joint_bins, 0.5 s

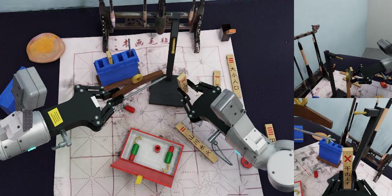R joints 66 54 -107 -112 54 -8 -33, 477 -54 155, 79 57 -23, 61 -75 24, 18. L joints -99 71 125 -114 -76 -13 -18, 427 92 244, 44 -87 -23, -90 -45 -1, 8. Camera 164 52 808, 41 -3 -91, -6 -100 0

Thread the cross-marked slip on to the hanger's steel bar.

118 109 145 115 171 136 84 0 128 128 128 128 128 128 128 0
